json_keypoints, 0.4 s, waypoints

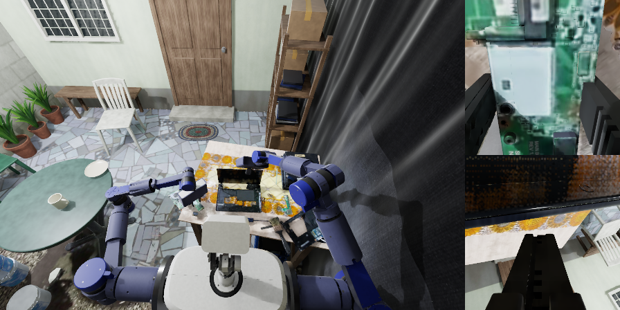R 617 -47 199, 45 43 -78, -21 90 38, 0. L 436 209 81, -1 1 -100, 67 -74 -1, 36. Camera -108 -26 1096, 67 4 -74, 5 -100 0
{"right": {"points": [563.2, -98.8, 293.0, 618.9, -55.9, 195.2, 614.6, -37.9, 202.7]}, "left": {"points": [436.9, 208.2, 200.9, 455.3, 188.5, 80.7, 417.3, 230.0, 81.2]}}

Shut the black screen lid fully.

{"right": {"points": [547.9, -98.3, 289.3, 603.6, -54.9, 191.8, 599.3, -36.9, 199.3]}, "left": {"points": [436.7, 205.8, 200.8, 442.9, 199.2, 80.8, 429.4, 214.0, 80.9]}}
